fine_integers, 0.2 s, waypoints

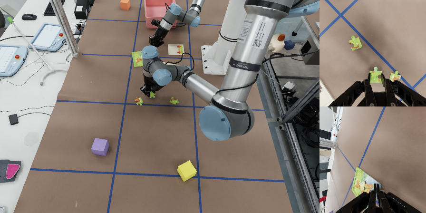R 474 -61 20, 49 31 -82, -69 -43 -58, 5. L 453 331 32, 0 0 -100, 70 71 0, 39. Camera 397 1098 1017, 0 -57 -82, -100 -3 2
47393,-6144,1953,-22483,12506,-3986,544,45330,33146,3181,-11852,-29050,-1,3850

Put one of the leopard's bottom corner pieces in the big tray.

47209,-6365,1783,-22601,12522,-3939,467,48671,23255,5181,-7621,-30442,13,2807
